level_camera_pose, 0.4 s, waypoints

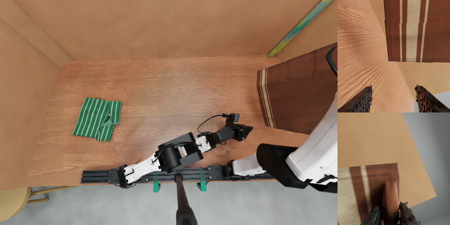R 478 119 196, 100 -5 6, -2 -89 -45, 12. L 388 678 156, 95 9 30, 22 -89 -40, 43. Camera 782, -1 94 34, 100 2 0
R619530299600495506498411455012 L597669289595509530522411460043

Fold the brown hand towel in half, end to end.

R619530299600495506498411455000 L601670291595509530521411460043
